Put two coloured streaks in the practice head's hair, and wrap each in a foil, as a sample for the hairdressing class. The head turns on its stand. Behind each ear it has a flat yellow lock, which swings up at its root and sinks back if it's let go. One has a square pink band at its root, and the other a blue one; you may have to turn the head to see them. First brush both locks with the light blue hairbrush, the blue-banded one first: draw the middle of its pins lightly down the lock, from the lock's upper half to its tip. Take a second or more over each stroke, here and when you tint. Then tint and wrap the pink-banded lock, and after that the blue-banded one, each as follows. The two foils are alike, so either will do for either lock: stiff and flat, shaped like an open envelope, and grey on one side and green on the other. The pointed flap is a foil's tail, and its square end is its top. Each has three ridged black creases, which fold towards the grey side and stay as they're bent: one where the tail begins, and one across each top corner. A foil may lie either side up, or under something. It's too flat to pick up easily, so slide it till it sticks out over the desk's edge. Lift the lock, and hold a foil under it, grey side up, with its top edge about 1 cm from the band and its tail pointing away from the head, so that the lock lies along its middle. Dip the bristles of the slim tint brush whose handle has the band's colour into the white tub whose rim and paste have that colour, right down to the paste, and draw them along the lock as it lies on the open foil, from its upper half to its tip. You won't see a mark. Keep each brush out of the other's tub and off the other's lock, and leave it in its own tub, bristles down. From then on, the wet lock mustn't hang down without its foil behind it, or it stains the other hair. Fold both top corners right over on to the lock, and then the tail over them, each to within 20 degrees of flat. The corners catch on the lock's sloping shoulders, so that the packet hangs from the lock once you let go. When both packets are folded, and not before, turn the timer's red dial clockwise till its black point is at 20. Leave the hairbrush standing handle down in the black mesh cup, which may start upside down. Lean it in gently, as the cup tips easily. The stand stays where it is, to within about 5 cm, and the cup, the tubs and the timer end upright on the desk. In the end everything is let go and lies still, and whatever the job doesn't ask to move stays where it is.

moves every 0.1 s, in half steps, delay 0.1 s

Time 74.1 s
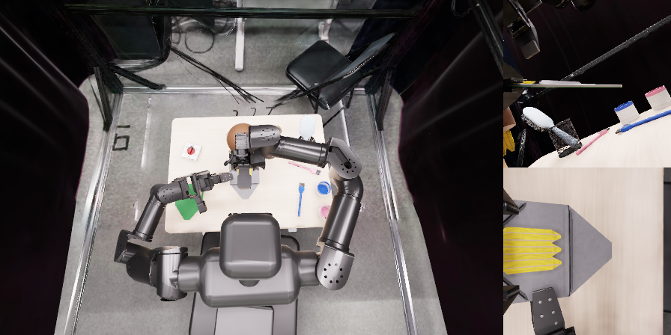C570 R497760343500600501400500495067e577700319 L485774339598492520498588547002e397765256

hold
hold
hold
R520502481496510523460 L502492496489500500499
R541504464492520544460 L503484492476500498499
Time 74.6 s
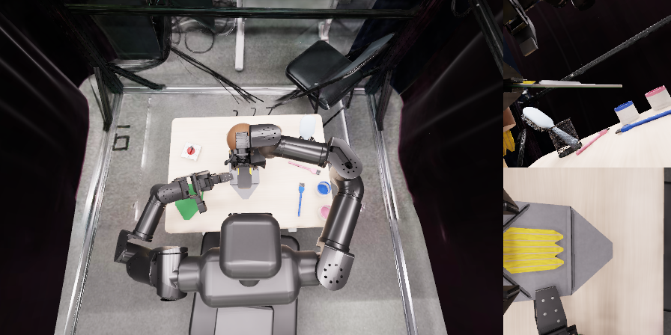C570 R497759342496600501400496496062e580700318 L485774339598492520498589545002e397765256

R562510466486530546466 L502478490473500498499
R562516466482534542485 L502478490475500499499
R566524474479538536494 L502478493475500499499
R567528481476542533500e596550415 L502478493475500499499
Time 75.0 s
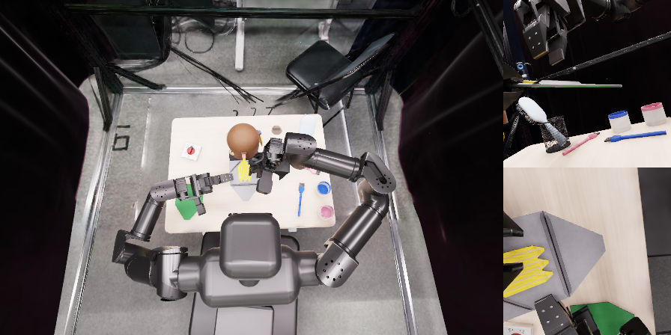C570 R509761335461592496410463523024e607707304 L485769337597496522499597524002e395763256

R569536495475546523500e576544420 L502480493475500499499
R569542504473550515500 L502482493476500498499
R565546513476554506500 L503482494476500498499
R564548522479554501500 L503482494475502499499
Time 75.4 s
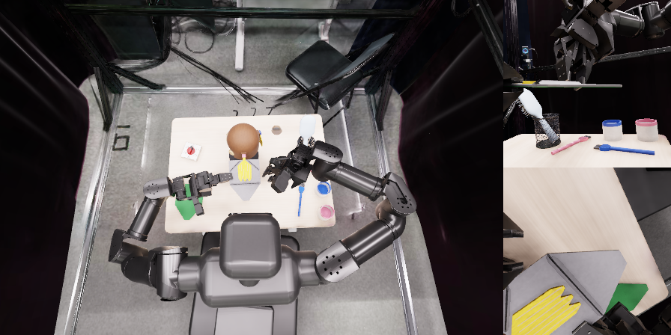C570 R523769337448586497431460560023e620713290 L485765336597499523500600506002e393761256

R560550526480554497500 L504488496486502500499
R560552532482556492500 L503498497
R556554536488554490500
R553554538490554487500e500520497
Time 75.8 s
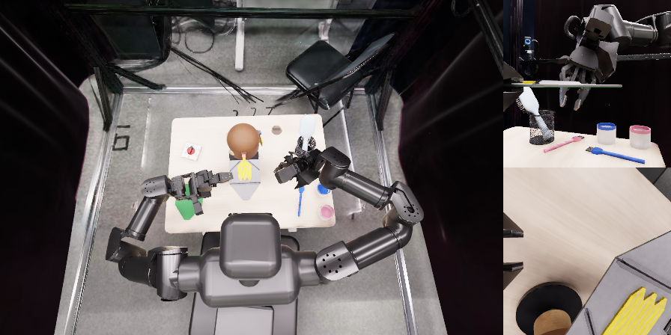C570 R534777343452587506456469584023e624714284 L485764336597500522500600500002e391759257

R551552540492554486500e491526508
R544550541493554484500
R541550541493552484500
R537546542496548484500
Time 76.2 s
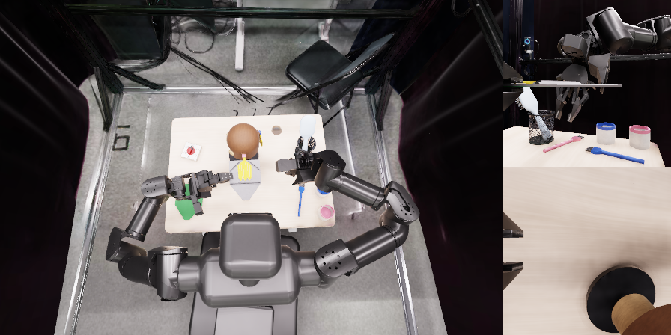C570 R545788352467593518490477597023e622718286 L485764336598500522500600500002e391759257

R538544544501546483500
R534544542502544484500
R531544542502544484500
R531542542502544484500
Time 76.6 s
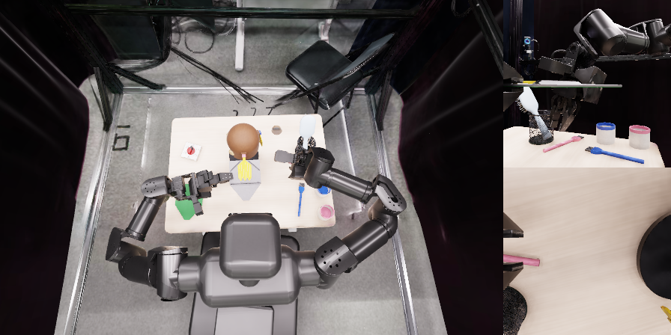C570 R554797362487595527521476595023e616723293 L485764335598500522500600500002e391759257

R515526522500526492500
R501510504499508499500
hold
hold
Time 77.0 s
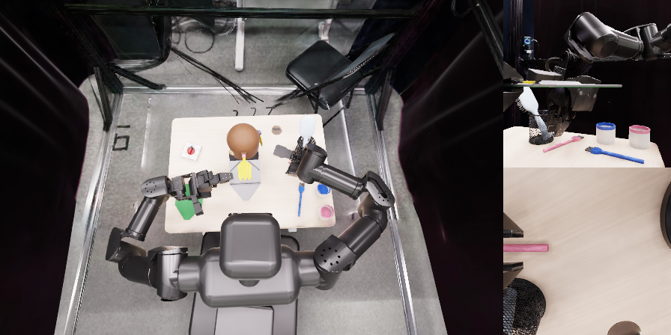C570 R556801365496596529534474590023e610728298 L485764335598500522500600499002e391759257

hold
R498528507
R495554513
R496554507
R498540504
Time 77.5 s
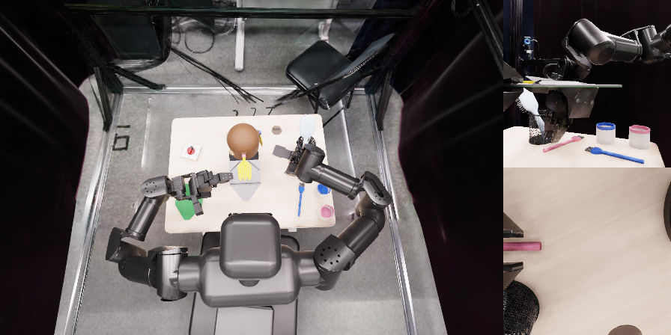C570 R556807367496595530534473590023e609731298 L485764335598500522500600499002e391759257

R500530508
R500528506
R500518503497498500477
R501510499497498500477
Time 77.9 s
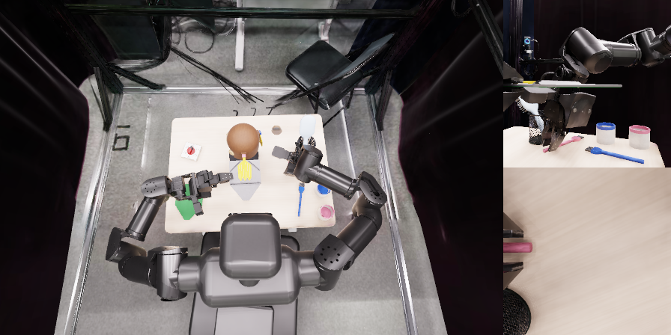C570 R556812369496595530534473590018e607733299 L485764335598500522500600499002e391759257

R500500500500500500500
R500500500500500500506
R500502497499500501506
hold
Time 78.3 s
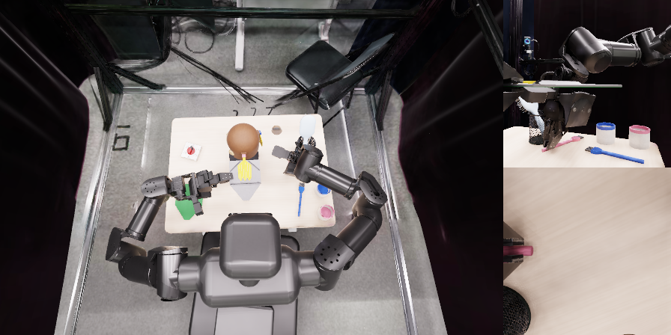C570 R555811369495595530534474590010e607733299 L485764335598500522500600499002e391759257

hold
hold
hold
R501502501
R501502504
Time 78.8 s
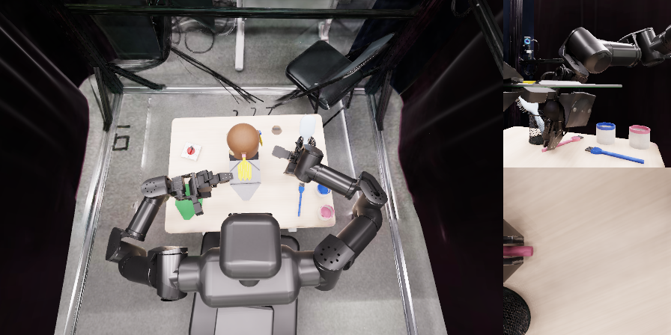C570 R555812369495595529534474590012e607733299 L485764335598500522500600499002e391759257

R500504503
R497504503
R497504503
R499506501
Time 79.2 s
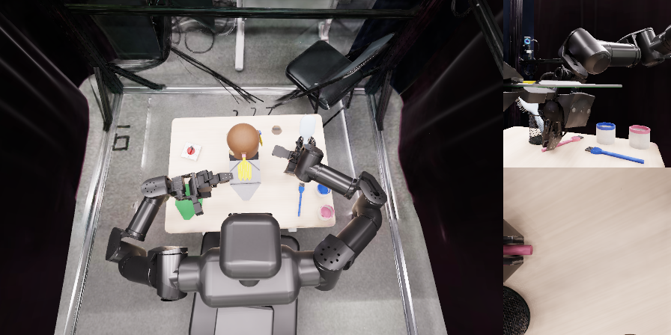C570 R556812370495595529534474590012e607733299 L485764335598500522500600499002e391759257

R500500500
R500500500
hold
hold
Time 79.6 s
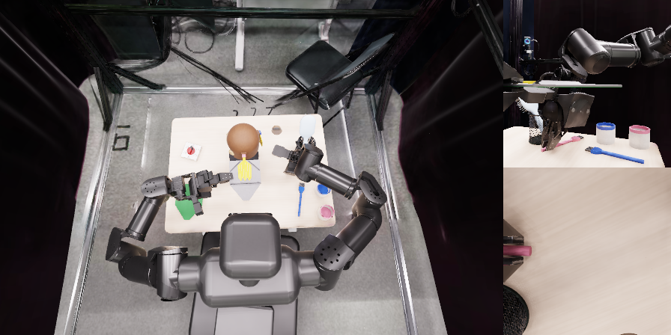C570 R556812370495595529534474590012e607733299 L485764335598500522500600499002e391759257

R500500500500500500488
R500500500500500500488
R500500500500500500491
R500500500500500500491
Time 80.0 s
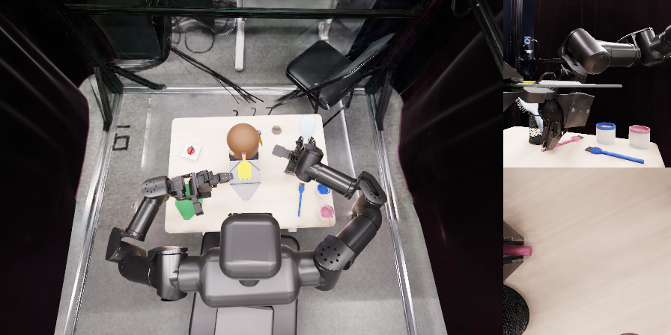C570 R556812370495595529534474590010e607733299 L485764335598500522500600499002e391759257

R500500500500500500491
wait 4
R495500489
R491498476
R485498467
R485498467
R491498481501500501514
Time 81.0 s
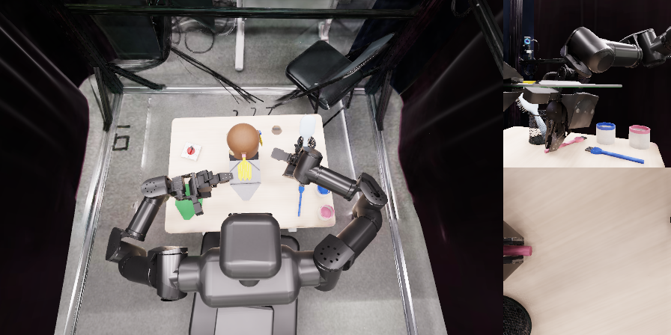C570 R554812365495595529534474590010e608734298 L485764335598500522500600499002e391759257

R496498493500500500512
R500498500500500500509
hold
hold
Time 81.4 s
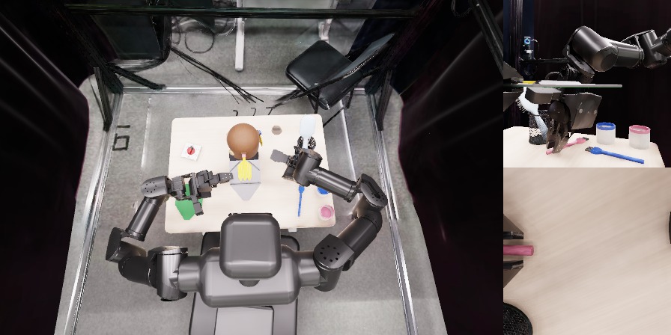C570 R553812364495595530535474590020e608734298 L485764335598500522500600499002e391759257

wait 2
R501502499480500497500
R504504499461502493500
R508502509462504492500
R512500513469504491500
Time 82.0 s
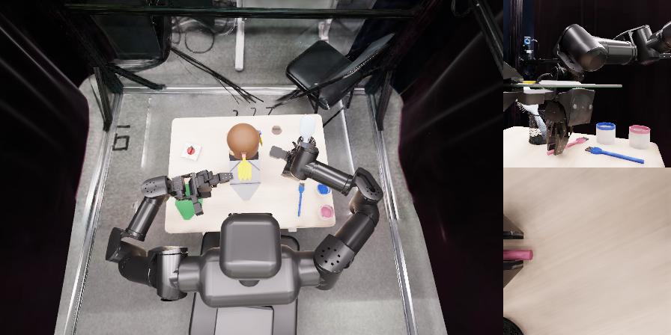C570 R553813362497599511535491593020e603731303 L485764335598500522500600499002e391759257

R508502512483502494500
R504504510
R504504502501500499480
R500502500500500500480
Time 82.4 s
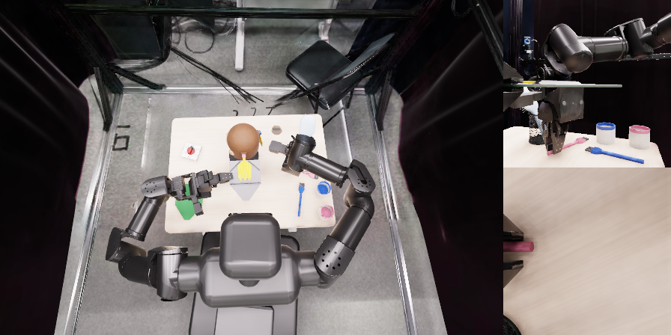C570 R554813364500600501536499593011e598728308 L485764335598500522500600499002e391759257

R499502499500500500489
R500502500500500500492
R500502500500500500492
R500502500500500500492
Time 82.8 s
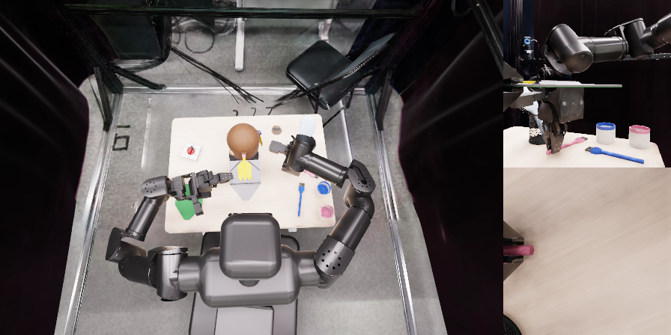C570 R554813364500600501536500593009e598727308 L485764335598500522500600499002e391759257

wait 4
R500474494
R500446492
R502424496504502502492
R503418500508504506492
R508410500522512515492
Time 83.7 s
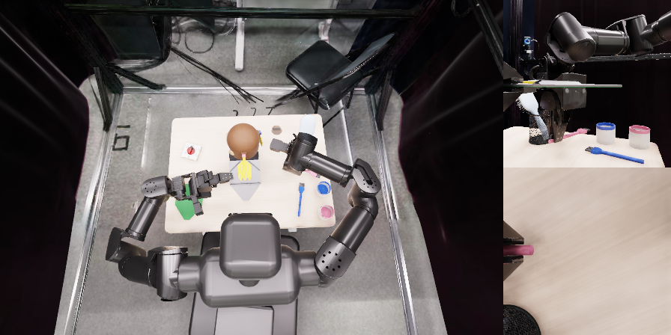C570 R555803362499600501537499593009e602724306 L485764335598500522500600499002e391759257

R517402501532520522492
R523404492536524529492
R523406489539526529492
R527416480539528529492
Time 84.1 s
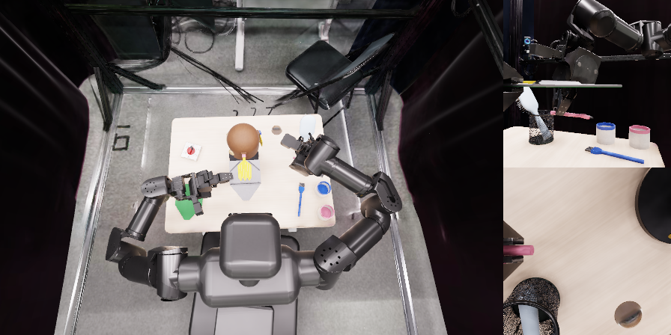C570 R558784363486596526551485585009e614725294 L485764335598500522500600499002e391759257

R528422477539526529492e561520396
R535432467536526529492e570484376
R542432466537528528492
R535462464526522519492
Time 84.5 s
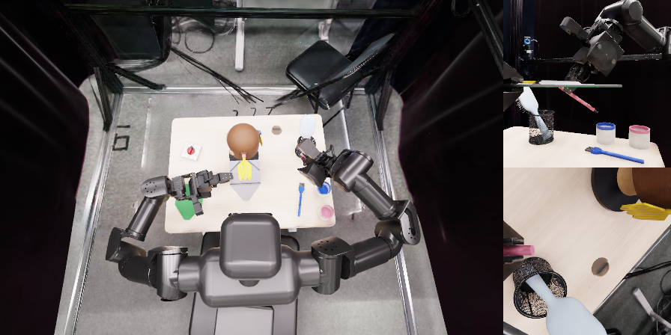C570 R563767359473579555570477567009e626729273 L485764335598500522500600499002e391759257

R528482460519516512492
R527476450525518518492e484608381
R524480458521516516492e476616404
R543476443526524522492e448630357
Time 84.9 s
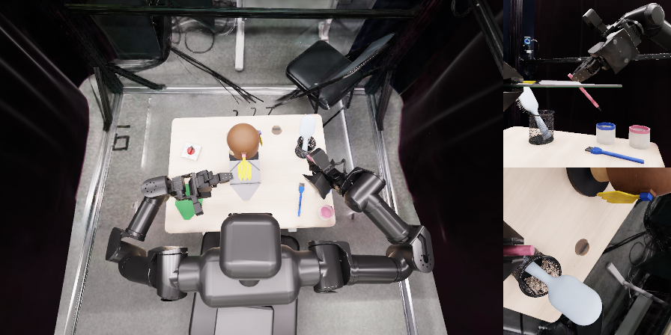C570 R567761353472565570579475555009e629731251 L485764335598500522500600499002e391759257

R544466433536528527492
R545476411540530531492
R547488398539530529492
R546514385530528529492
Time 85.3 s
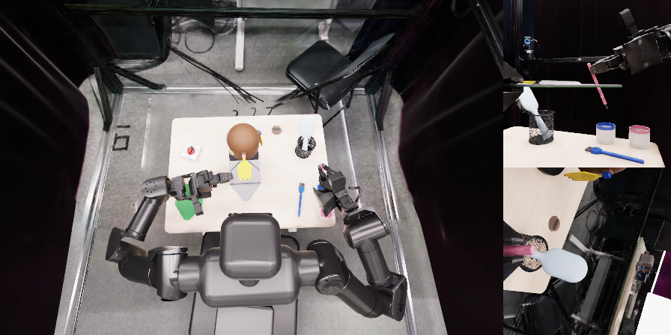C570 R577752338478532592594480529009e606750211 L485764335598500522500600499002e391759257

R543524385526524528492
R541536392522522526492e354410374
R541542401519522523492e392414420
R535546403516518520492
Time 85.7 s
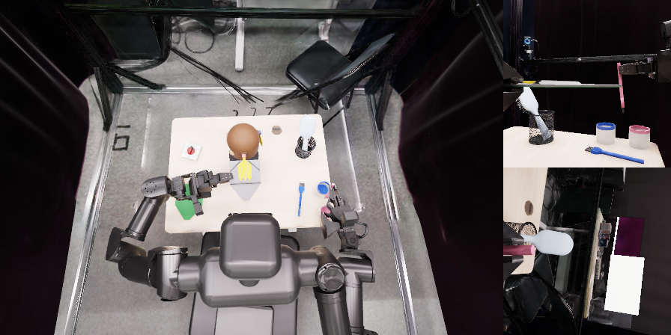C570 R585753320487509599599490514009e578742181 L485764335598500522500600499002e391759257

R535542409515518519492
R521530447507510510492e496460484
R505520482e511482495
R497504500
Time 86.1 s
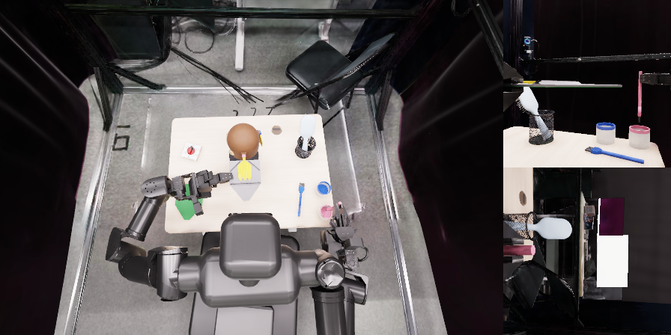C570 R590759306496500600600499504009e569732175 L485764335598500522500600499002e391759257

hold
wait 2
R499520501
R499540501
R499544501e534512510
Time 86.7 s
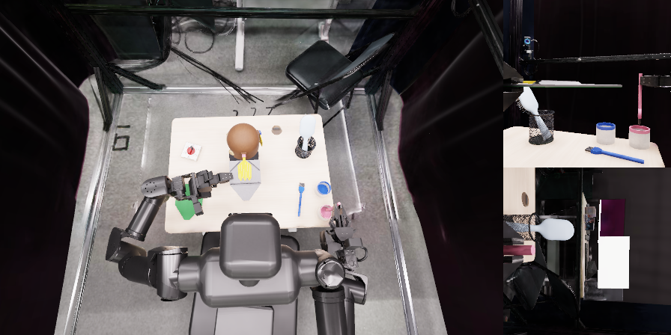C570 R590762306496500600600499504009e570732176 L485764335598500522500600499002e391759257

R500540503e546506511
R494542500
R497542500
R499522501e525506509
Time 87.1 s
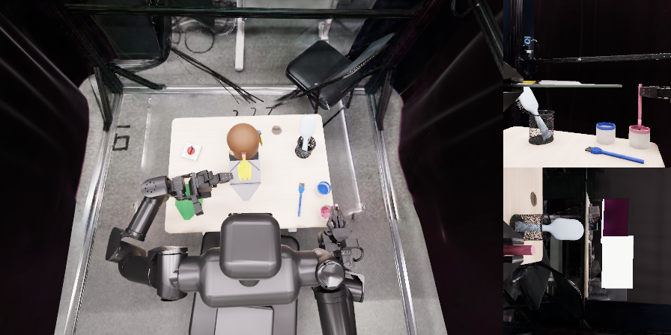C570 R590770306496500600600499504009e575735177 L485764335598500522500600499002e391759257

R499506501e527496505
R496502501
hold
hold
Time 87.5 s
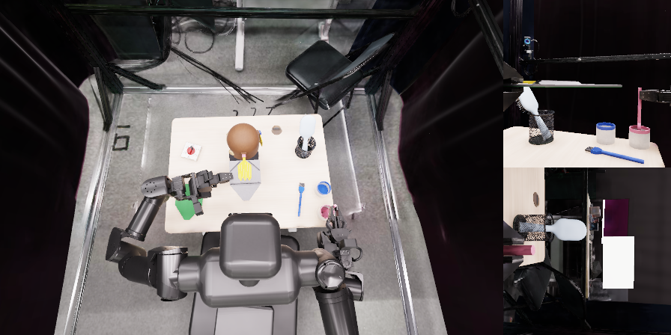C570 R590772306496500600600499504009e578736178 L485764335598500522500600499002e391759257

R500502500500502503492
R500504500
R500506500e539488507
R500506500e555482512
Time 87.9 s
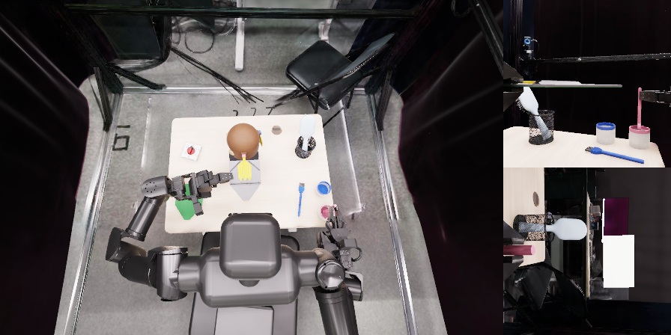C570 R590772306497500600600500503009e579736179 L485764335598500522500600499002e391759257

R493508498
R497508497
R499506499e531490509
R500506500e539488513
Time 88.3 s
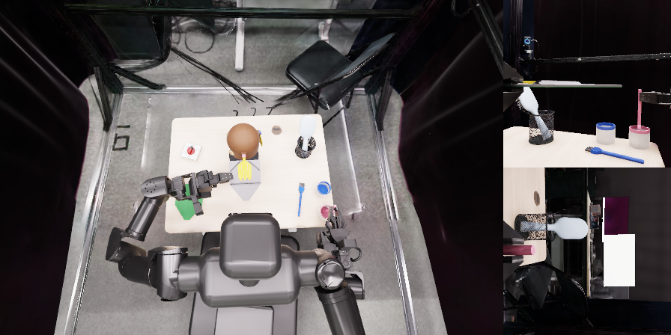C570 R590774306497500600600500503009e585734180 L485764335598500522500600499002e391759257

R494508500
R499506499
R499506499
R499508499e518498508
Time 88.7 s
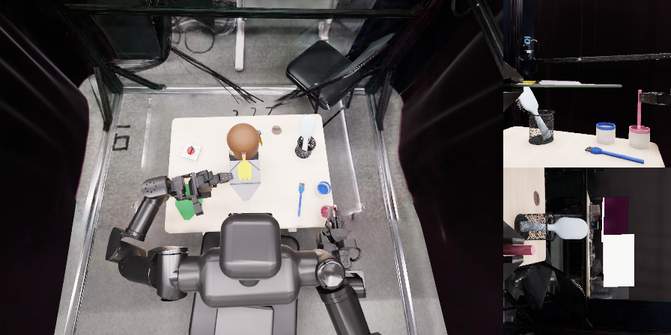C570 R590774306497499600600500503009e590733182 L485764335598500522500600499002e391759257

R500500500
R500500500500500500492
hold
hold
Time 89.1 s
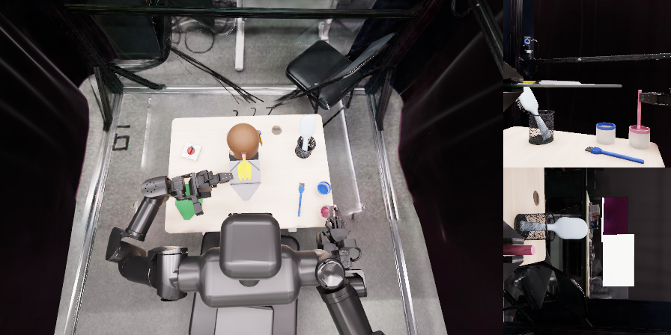C570 R590774306497499600600500503009e592732182 L485764335598500522500600499002e391759257

hold
hold
R500466500
R500432500
R488416508507494499492
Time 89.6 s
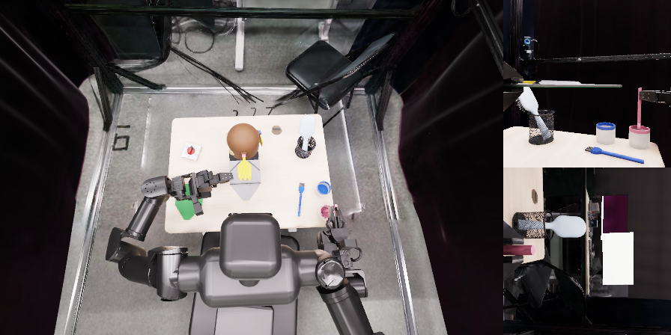C570 R590770306498499600600501502009e592730182 L485764335598500522500600499002e391759257

R480424514511488498492
R461434529527478497492
R445440541537468495492
R439450552541464494492
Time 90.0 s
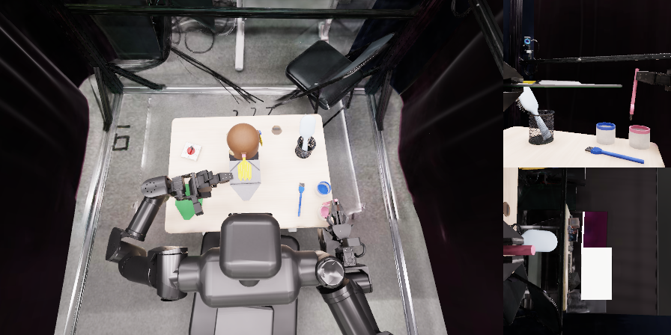C570 R585756310486486598599498514009e596729184 L485764335598500522500600499002e391759257

R433450555544462491492
R428448557544462489492
R425446557544460486492e529596607
R418444556542460483492e528584617
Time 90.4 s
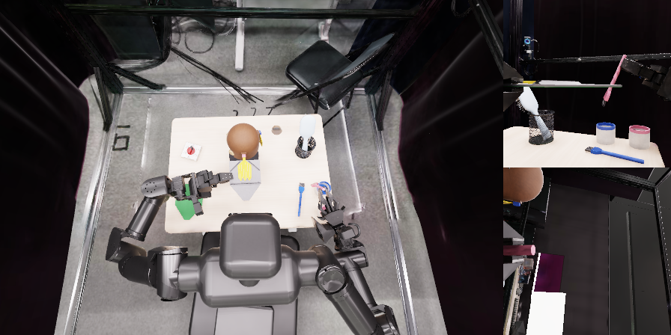C570 R570746320458461582591483538009e604747201 L485764335598500522500600499002e391759257

R413442557540460481492
R406440552536458477492
R406442552533460474492
R401444547525462471492
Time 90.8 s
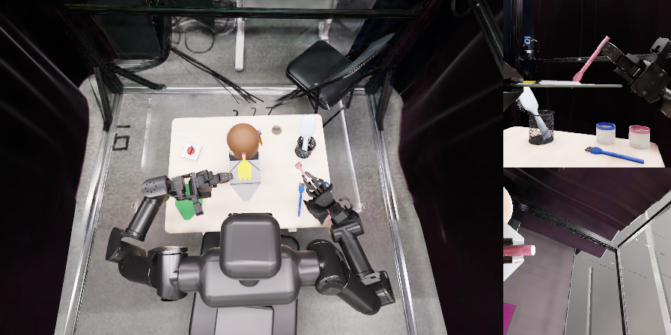C570 R552736330431452554572459555009e610759225 L485764335598500522500600499002e391759257

R398446544518464469492e516506625
R396448532507462469492e516490614
R392446525498464469492
R388452515490464469492
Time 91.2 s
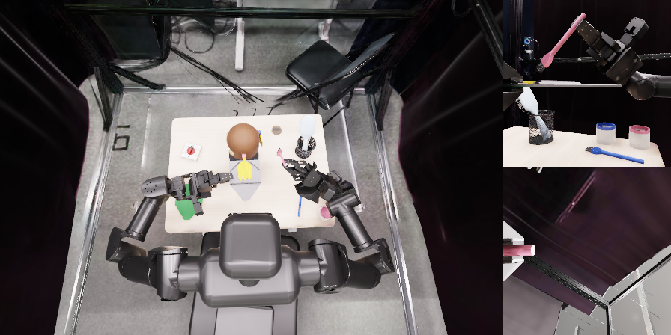C570 R531729339411467531545442568009e614759250 L485764335598500522500600499002e391759257

R389454508481462468492
R395460500471464472492
R401462494465466478492e469484601
R411474487462470483492e459494588
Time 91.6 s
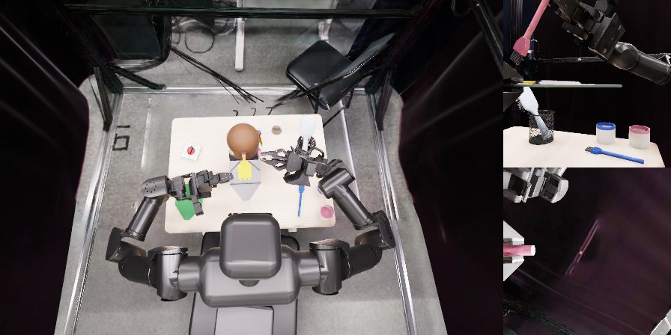C570 R507723341400494508510456589009e614753272 L485764335598500522500600499002e391759257

R423476488462476489492
R452496490478484494492
R476512495492492497492
R492528500
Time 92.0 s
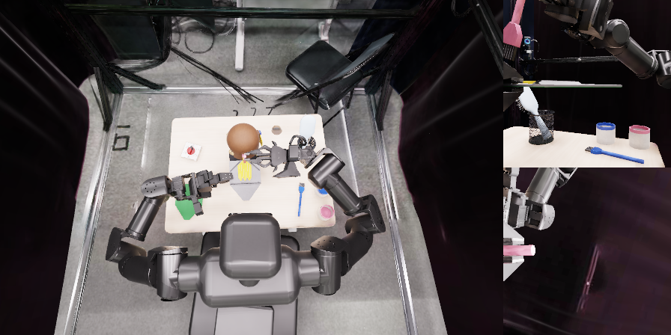C570 R497721340400499497497472596009e608752283 L485764335598500522500600499002e391759257

R497532497
R500522497
R500510497
hold
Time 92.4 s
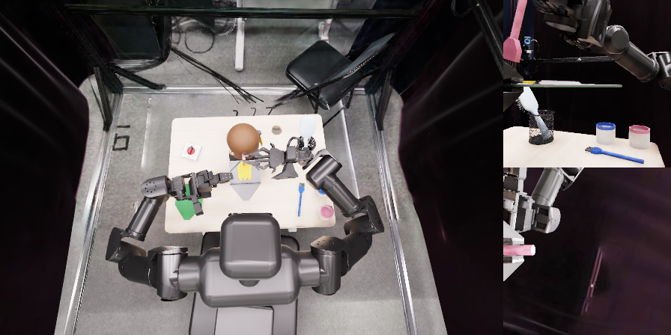C570 R497726340400500496497474596009e607753282 L485764335598500522500600499002e391759257

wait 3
R500502500
R500504500
R500506500
R499506501
R499506501
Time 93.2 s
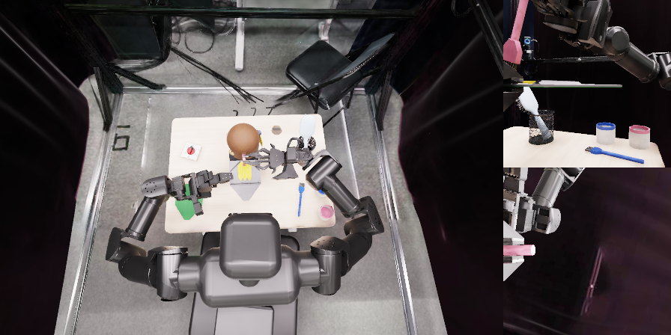C570 R497727339400500496496473596009e607754282 L485764335598500522500600499002e391759257

R500506500
R500506500
R501508501
R501508501
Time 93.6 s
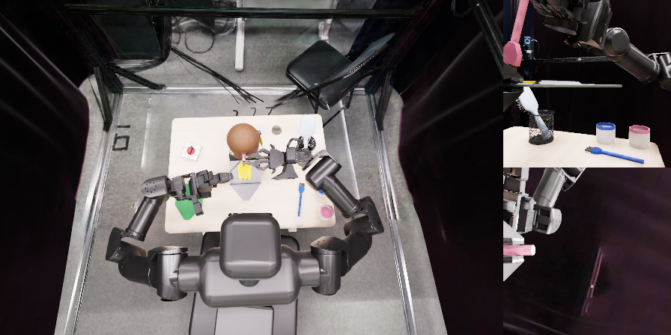C570 R497727339400500496496473596009e607754282 L485764335598500522500600499002e391759257

R499506501
R500500500
hold
hold
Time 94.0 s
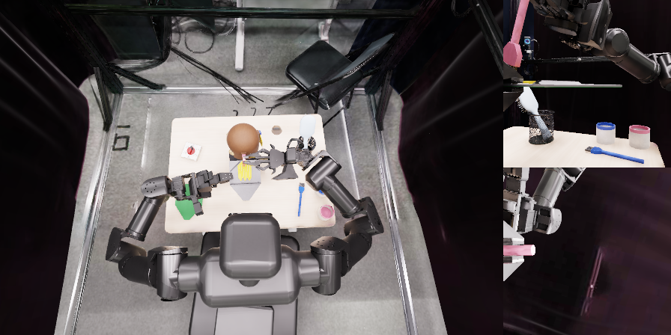C570 R497727339400499496496473596009e607754281 L485764335598500522500600500002e391759257

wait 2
R500502489
R501502480
R501504475
R502508473
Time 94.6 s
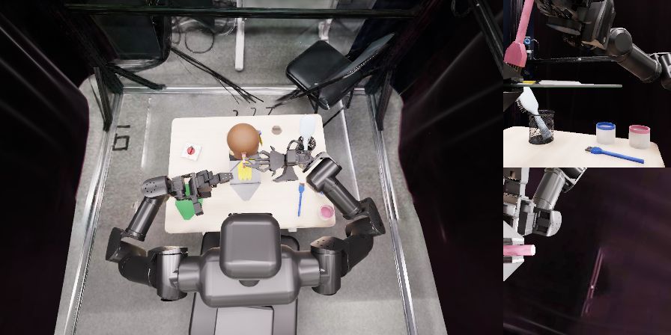C570 R497728337400500496497474596009e609754280 L485764335598500522500600499002e391759257

R501508472
R501506472
R501506472
R502506473
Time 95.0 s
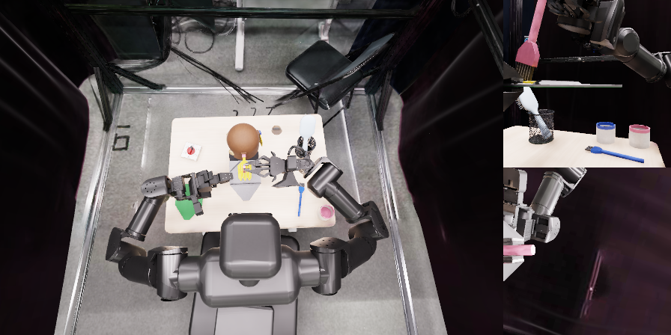C570 R497728332400499497497473596009e611753277 L485764335598500522500600499002e391759257

R502506473
R501506472
R501506472e505506479
R501504472e505506479
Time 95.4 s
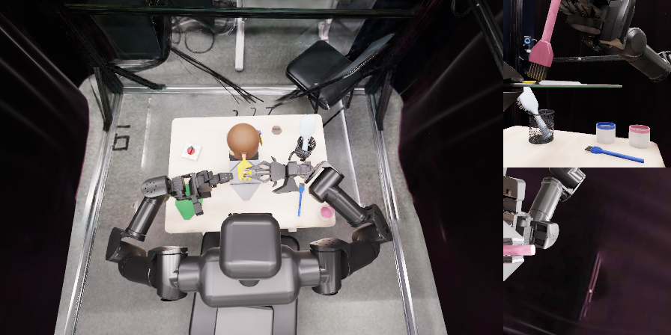C570 R497728327400499497497473596009e614753273 L485764335598500522500600499002e391759257

R501504475
R501506475
R501504483
R502506484
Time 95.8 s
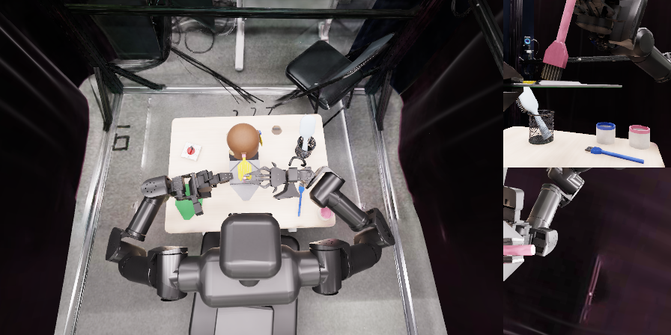C570 R498728322400500496497474596009e615753270 L485764335598500522500600499002e391759257

R501504483
R501504480
R500488486 L498498504
R500474492 L498498504
